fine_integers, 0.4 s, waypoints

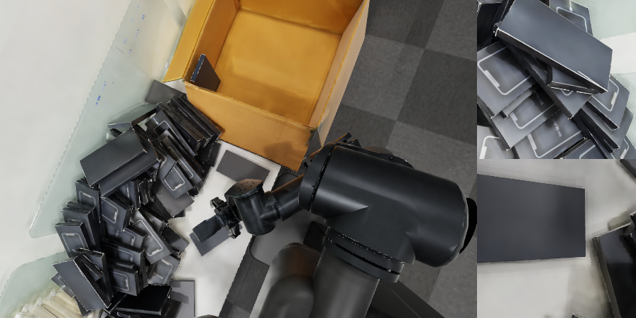R 244 2 69, 28 46 -84, 85 -53 -1, 107. L 354 324 283, 77 -22 -59, -29 -96 -1, 107. Camera 107 -203 851, 21 -3 -98, -91 -38 -18
24440,212,6870,-24305,-13367,-7017,10660,35397,32430,28343,26732,-4028,13526,10660

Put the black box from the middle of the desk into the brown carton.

23350,2420,5526,-24221,-13462,-7207,10660,35397,32430,28343,26732,-4028,13526,10660
